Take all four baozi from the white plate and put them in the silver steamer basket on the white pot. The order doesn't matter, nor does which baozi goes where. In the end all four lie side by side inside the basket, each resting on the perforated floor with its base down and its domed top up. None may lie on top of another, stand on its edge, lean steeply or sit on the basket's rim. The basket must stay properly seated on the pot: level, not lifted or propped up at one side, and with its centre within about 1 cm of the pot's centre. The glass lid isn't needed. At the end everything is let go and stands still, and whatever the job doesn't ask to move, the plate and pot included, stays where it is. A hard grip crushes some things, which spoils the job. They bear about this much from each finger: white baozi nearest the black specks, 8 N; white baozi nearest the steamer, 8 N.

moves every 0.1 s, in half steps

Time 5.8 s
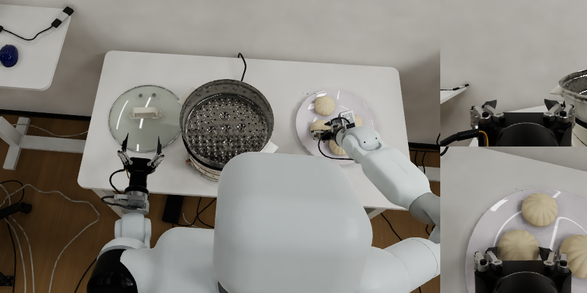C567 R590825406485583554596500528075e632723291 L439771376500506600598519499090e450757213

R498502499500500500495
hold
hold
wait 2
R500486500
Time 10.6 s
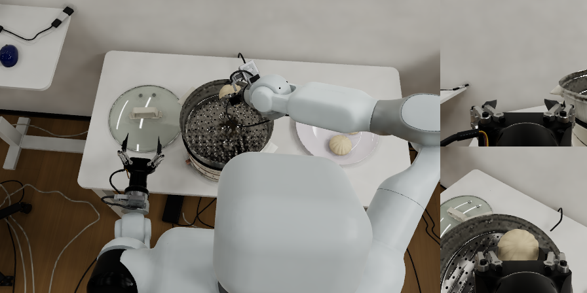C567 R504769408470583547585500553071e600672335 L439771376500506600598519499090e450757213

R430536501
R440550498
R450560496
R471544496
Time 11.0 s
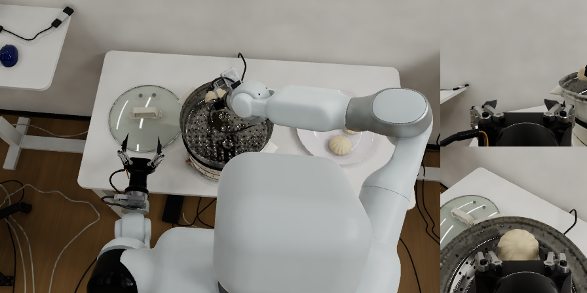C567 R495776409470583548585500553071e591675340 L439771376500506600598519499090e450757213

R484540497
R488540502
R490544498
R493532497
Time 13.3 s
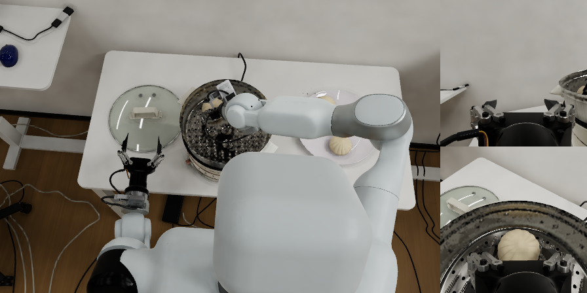C567 R491791409470583547584500554089e587685342 L439771376500506600598519499090e450757213

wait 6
R500488500
R500474500
R497446501
R496426500
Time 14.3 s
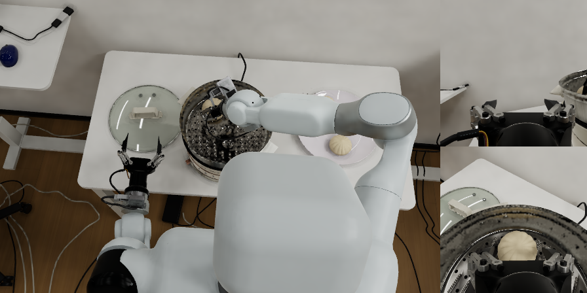C567 R492786408471583547584500554089e588682342 L439771376500506600598519499090e450757213

R497404503
R498394504
R511400509502502501500
R527412509502504501500
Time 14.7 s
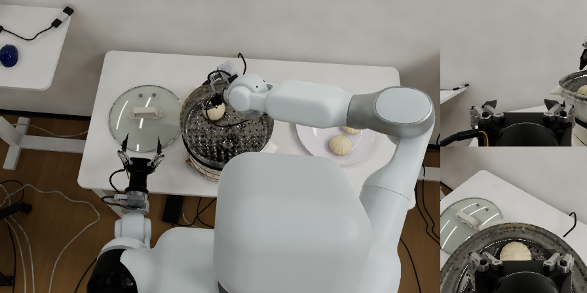C567 R494768408471584547585500553089e592673339 L439771376500506600598519499090e450757213

R547446511502506501500
R560472512500506500500
R571494511
R574500510500506500500
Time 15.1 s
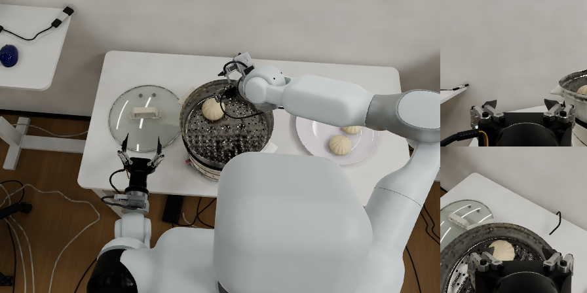C567 R505763411473584547586500550089e600669335 L439771376500506600598519499090e450757213

R577504509500508500500e538478473
R572504509500506500500e533474473
R573500511500506500500
R573500511498508499500
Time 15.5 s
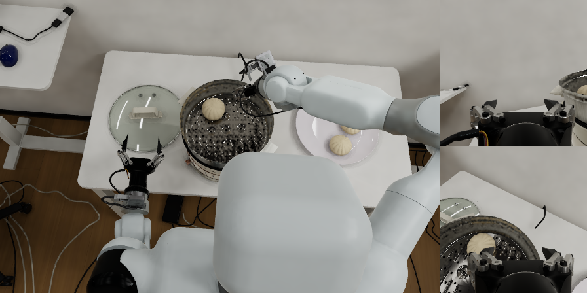C567 R519764412475584548589500546089e607666330 L439771376500506600598519499090e450757213

R574502510498508499500
R571502511500508500500
R574508510500508500500e526482474
R572512509498508499500e521480476
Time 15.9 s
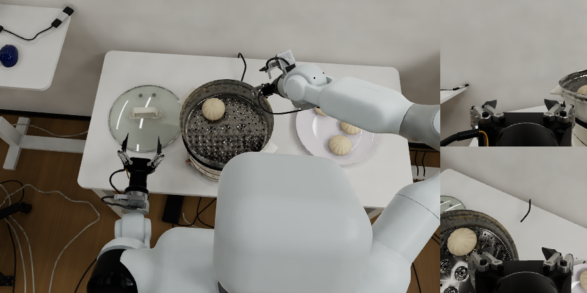C567 R533766414477584548591501542089e613666325 L439771376500506600598519499090e450757213

R571516511499508497500
R569520512500508500500
R568530509500508500500
R568536509498508499500e514502488
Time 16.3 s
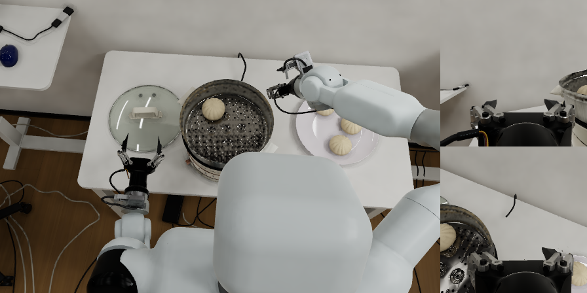C567 R546770416480585549593500538089e617666321 L439771376500506600598519499090e450757213

R565540506498508499500e508500491
R563538509498508499500
R561538509498508499500
R561542509498508499500
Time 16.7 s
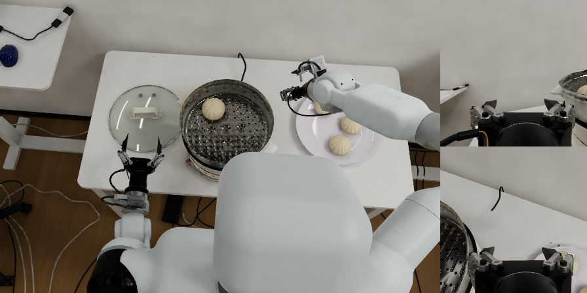C567 R558777418483585549594500533089e619667320 L439771376500506600598519499090e450757213

R559548505498508499500
R558548507500508500500
R557550504498508499500
R557550504498508499500
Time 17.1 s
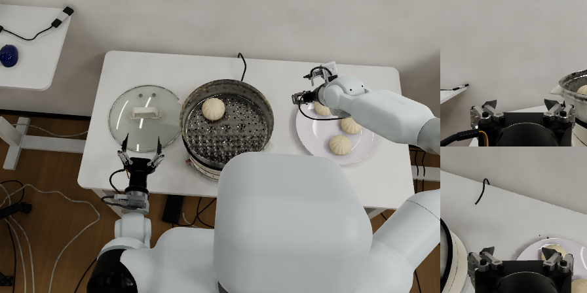C567 R569786419486586549596500528089e621672319 L439771376500506600598519499090e450757213

R556550506498506499500
R557550504498506499500
R559550505498508499500
R557550504497506501500
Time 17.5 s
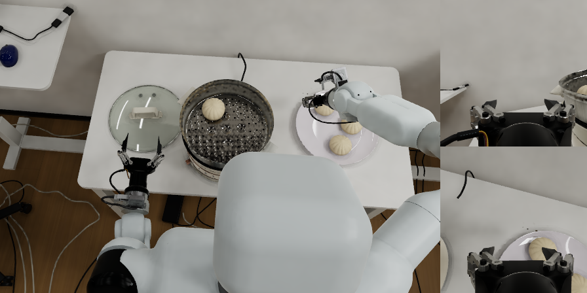C567 R580795421488586549597500524089e622676319 L439771376500506600598519499090e450757213

R557550504500506500500
R556548506500506500500
R533534499
R530526502
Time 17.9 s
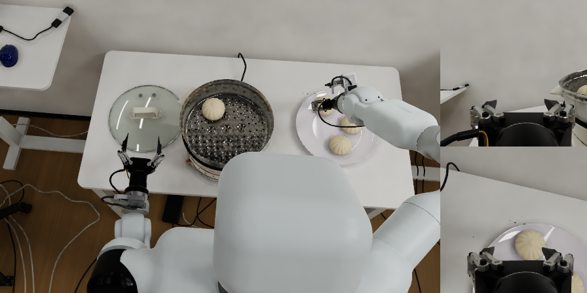C567 R589802422489586549598500522089e622680320 L439771376500506600598519499090e450757213

R526524505500502500500
R531526504
R517520501
R513516501
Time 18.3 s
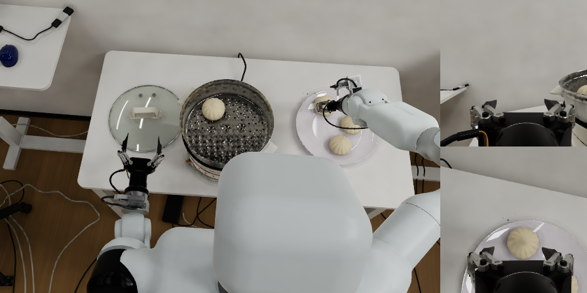C567 R594806422490586549598500520089e622682320 L439771376500506600598519499090e450757213

R510514502500500500500
R512514503
R507512503
R506510500500502500500
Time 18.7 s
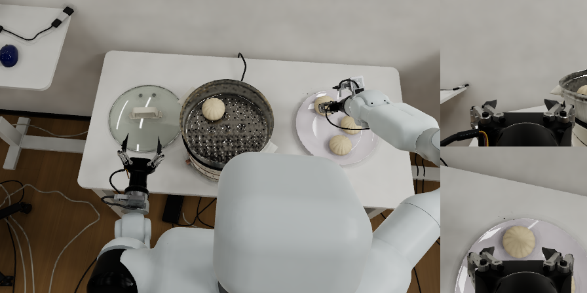C567 R596808422490587549598500520089e622684320 L439771376500506600598519499090e450757213

R506510500
R508510501
R506508502
R499504502
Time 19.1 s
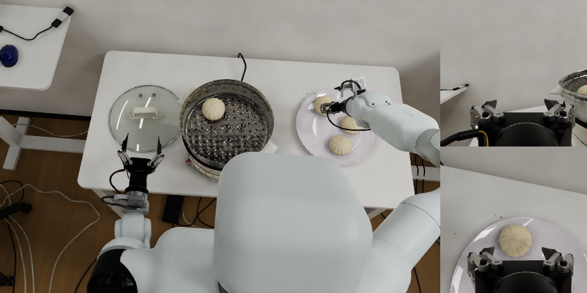C567 R598810423490587549598500519089e622685320 L439771376500506600598519499090e450757213

R496502500
R496502500
R496502500
R496502500
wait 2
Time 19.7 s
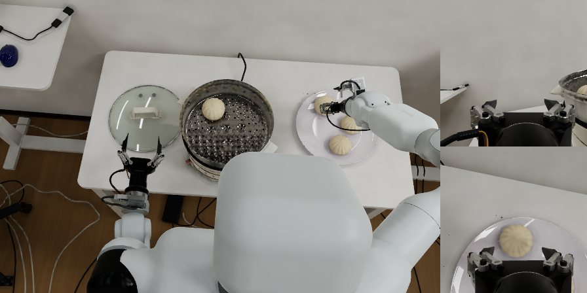C567 R597810423490586549598500519089e621685321 L439771376500506600598519499090e450757213

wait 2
R498508506
R495516511
R494532519
R492540525
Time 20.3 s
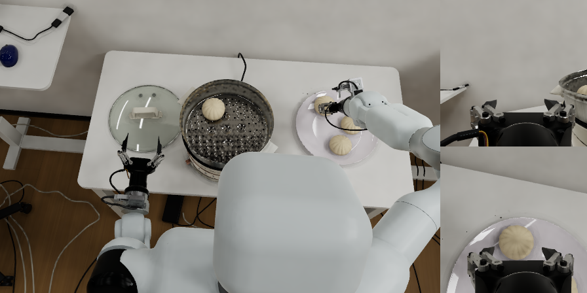C567 R597814425490587549598500519089e619688323 L439771376500506600598519499090e450757213

R493530517
R492524514
R495522517
R495522517
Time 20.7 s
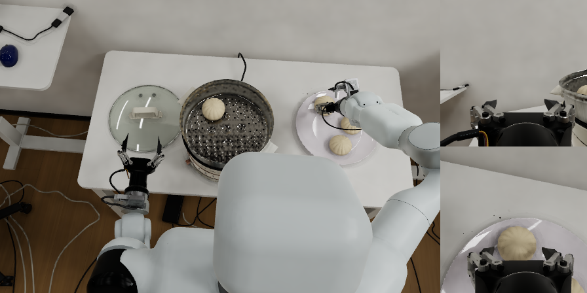C567 R596820428490587549598500519089e615692326 L439771376500506600598519499090e450757213

R495516511
R496512509
R496510509
R495510511
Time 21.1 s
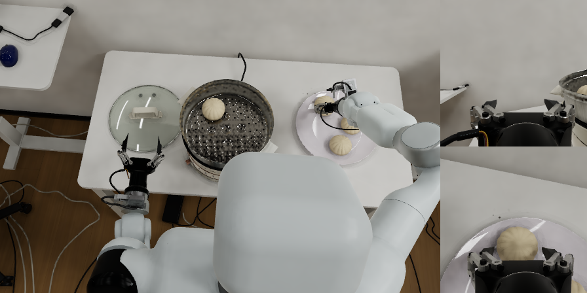C567 R596823429490587549598500519089e613695328 L439771376500506600598519499090e450757213

R495510511
R496510509500500500495
R497510507500500500495
R498506506500500500495
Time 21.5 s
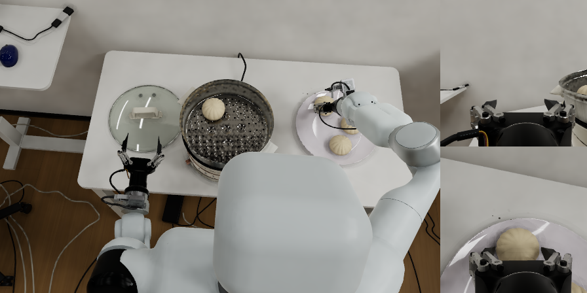C567 R596825431491587549598500519085e611697329 L439771376500506600598519499090e450757213

R498502504500500500495
R498498504500500500495e504506495
R499498502500500500495e507506494
R502498501499502502495
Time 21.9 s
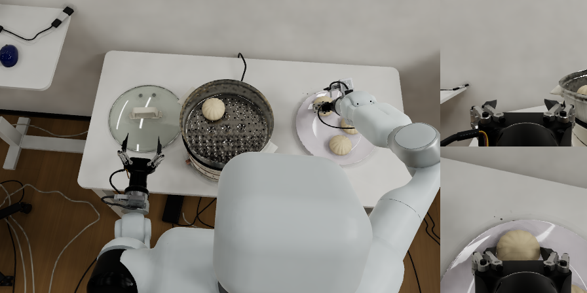C567 R595825431490587549598500520079e611698329 L439771376500506600598519499090e450757213

R505500498500502500495
R504498500
hold
hold
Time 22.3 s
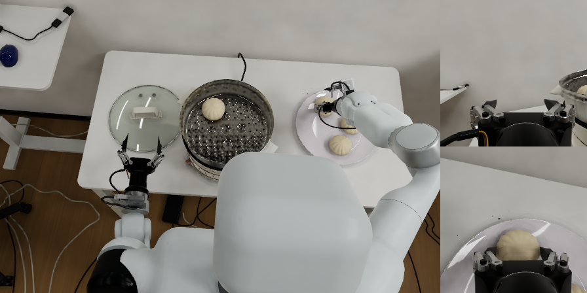C567 R596825431491587549598500519077e611698328 L439771376500506600598519499090e450757213

hold
hold
R497488501
R498474499
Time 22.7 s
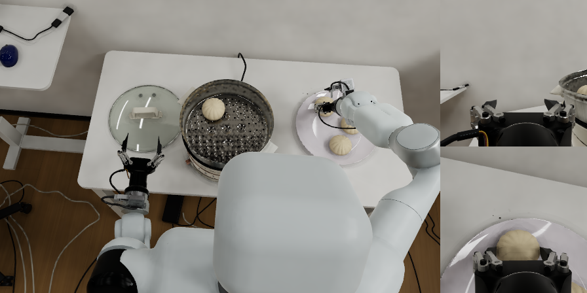C567 R595824430491587548598500519077e612697328 L439771376500506600598519499090e450757213

R491448501
R487428499
R466412492502486501500
R450402485502476501500
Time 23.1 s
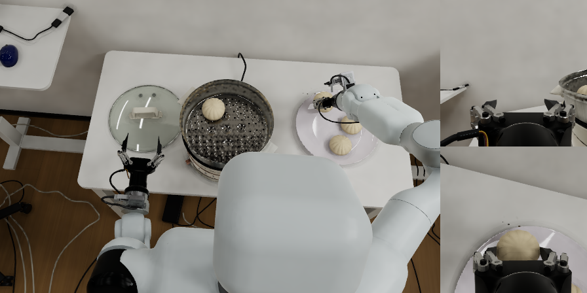C567 R590811428488587548597499526077e616688325 L439771376500506600598519499090e450757213

R441406480502468501500e529442473
R436414477501464503500e524448475
R437424475501464503500
R439428479502464501500
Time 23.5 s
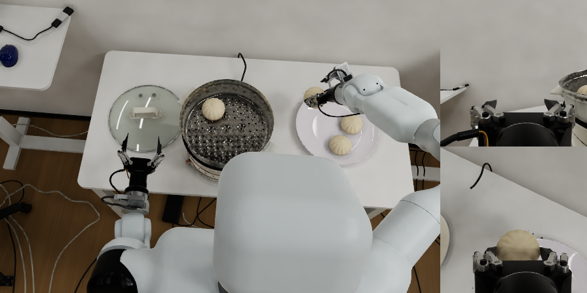C567 R577795423475587543587500549077e620678321 L439771376500506600598519499090e450757213

R441434475500464500500
R443434476500464500500
R440432477503464499500
R436430477503464499500
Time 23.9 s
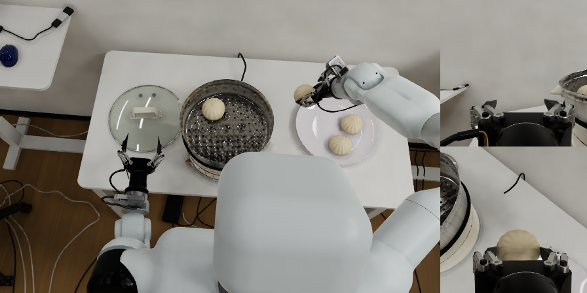C567 R566783417465587535572500570077e620670320 L439771376500506600598519499090e450757213

R430428475502464501500
R431428477502466501500
R441438480502474501500
R451448483503482499500
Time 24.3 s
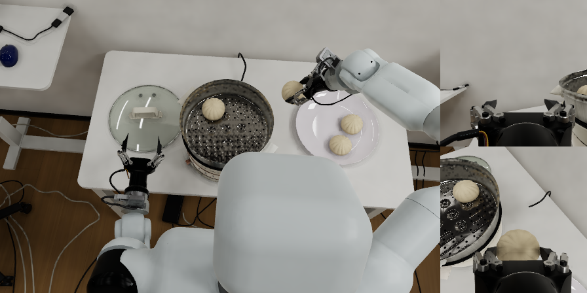C567 R554771413458587528556500583077e618662320 L439771376500506600598519499090e450757213

R466466488501490498500e481466503
R475476492500492500500e481470505
R488488497
R496494500
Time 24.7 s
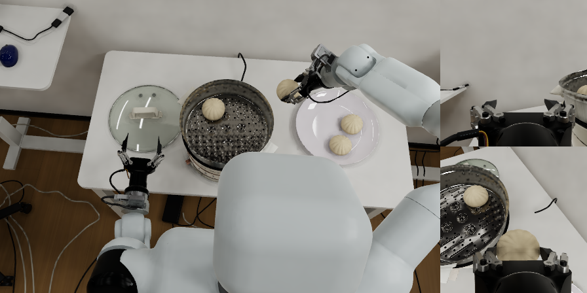C567 R550767411457587526552500585077e615658320 L439771376500506600598519499090e450757213

hold
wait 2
R487500495
R476500490
R457500479
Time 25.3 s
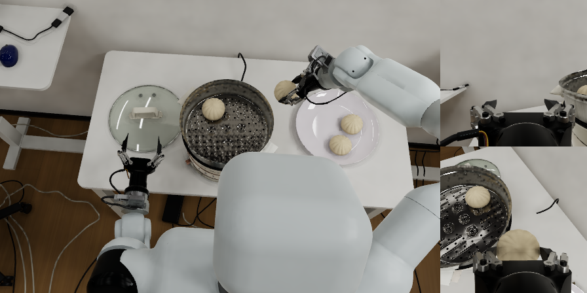C567 R547767410458587526552500585077e615658320 L439771376500506600598519499090e450757213

R443498476
R434498472
R432498471e476480511
R431498469e470478514
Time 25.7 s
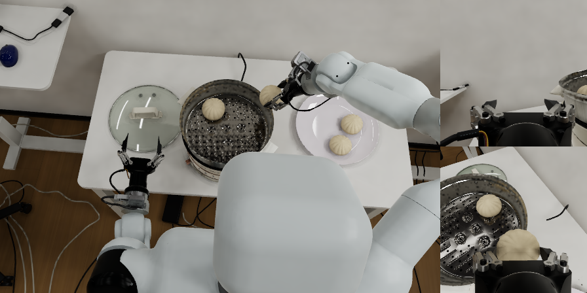C567 R535767405457586526553500585077e612656322 L439771376500506600598519499090e450757213

R433500469
R435500468
R433498469
R431500469
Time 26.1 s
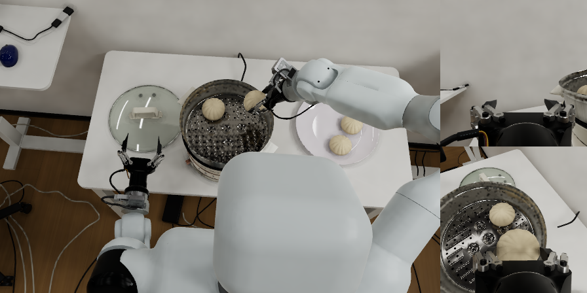C567 R522766400457586527553500585077e607654325 L439771376500506600598519499090e450757213

R432502467e460480518
R430504464e455478520
R435502468
R433506469
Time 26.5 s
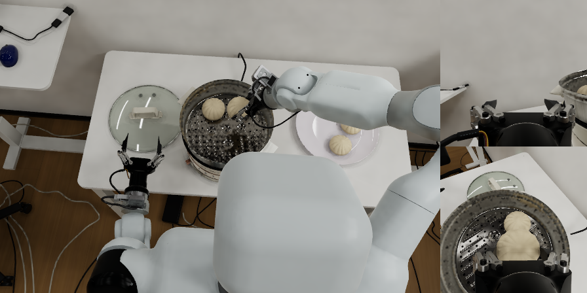C567 R510767394458586527553500585077e600651328 L439771376500506600598519499090e450757213

R431508469
R432518465e451496523
R434524466e449498524
R442536469
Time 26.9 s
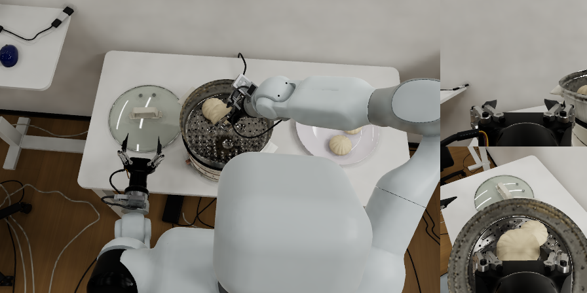C567 R497770389457586527553499585077e592651332 L439771376500506600598519499090e450757213

R445544470
R453554473
R462558477
R478540486
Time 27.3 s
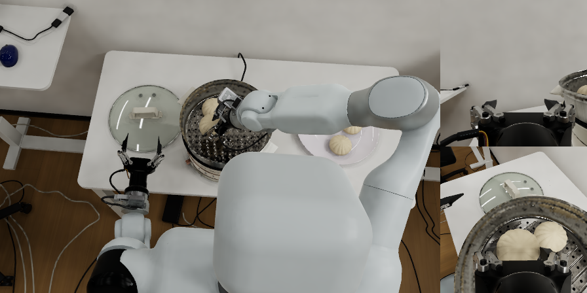C567 R489779385457587526552500586077e585657337 L439771376500506600598519499090e450757213

R486536492e500540515
R492536499e505546513
R493538495
R496524498
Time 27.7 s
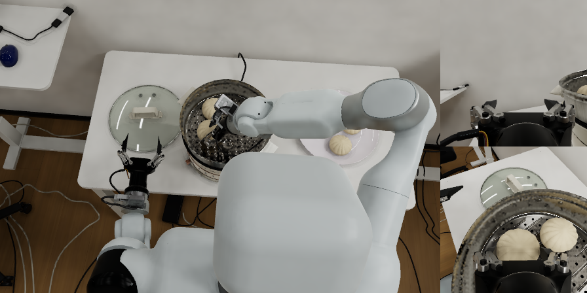C567 R488785384457587526552500586077e585663340 L439771376500506600598519499090e450757213

R497518501
R499520502
R500520500e508530506
R502520501e511530505
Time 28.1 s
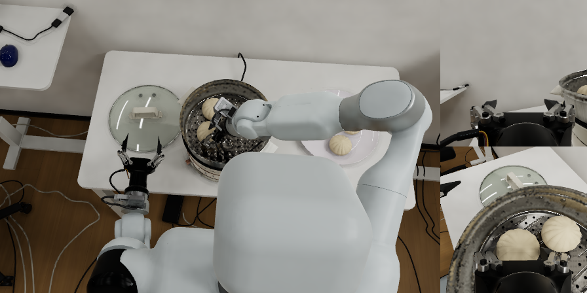C567 R487789384457587526551500586077e585666340 L439771376500506600598519499090e450757213

R500514500
R501514503
R501514503
R501510503
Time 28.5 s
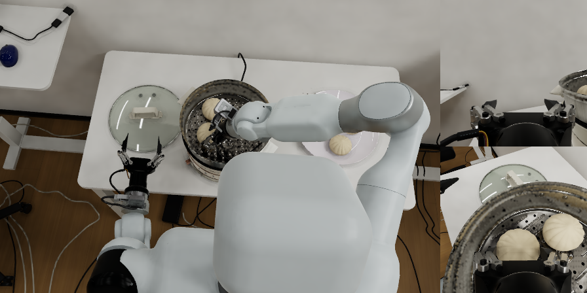C567 R487791384457587526552500586077e586669341 L439771376500506600598519499090e450757213

R500506500
Re506510500
Re506510500
hold
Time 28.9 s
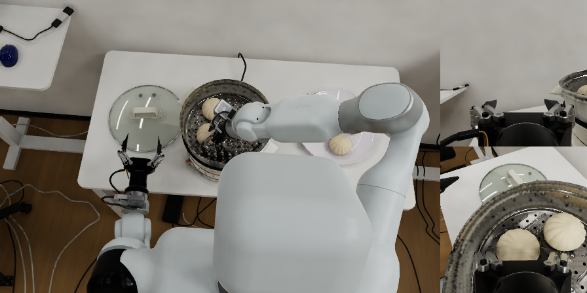C567 R487791384457587526552500586077e586670341 L439771376500506600598519499090e450757213

hold
hold
R502500501500502500513
R502500501500502500513
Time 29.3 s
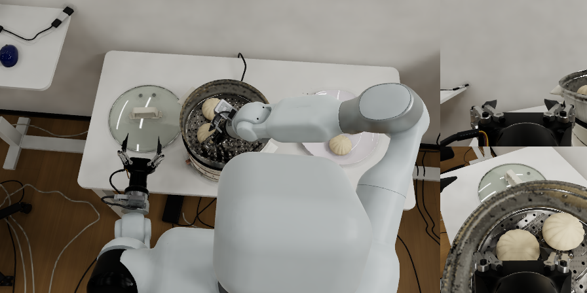C567 R487791384457587526552500585083e586670341 L439771376500506600598519499090e450757213

R500500500500500500510
hold
hold
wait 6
R500486500
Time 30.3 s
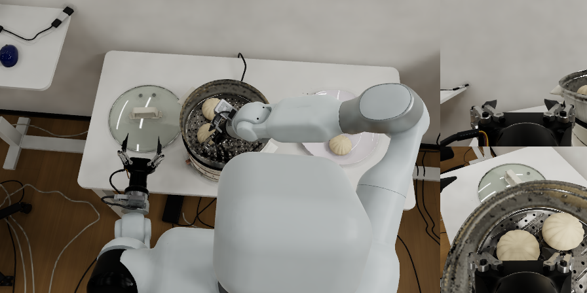C567 R488791384458587526552500585089e586670341 L439771376500506600598519499090e450757213

R500474500
R499444502
R499424502
R500400506
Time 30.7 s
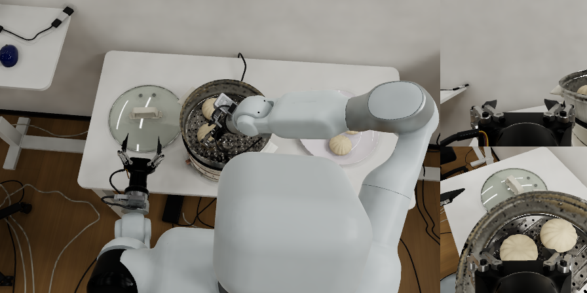C567 R488781383458587525552500585089e589664338 L439771376500506600598519499090e450757213

R501390507502502501500
R517400507502506501500
R532416507502508501500
R556452506502510501500
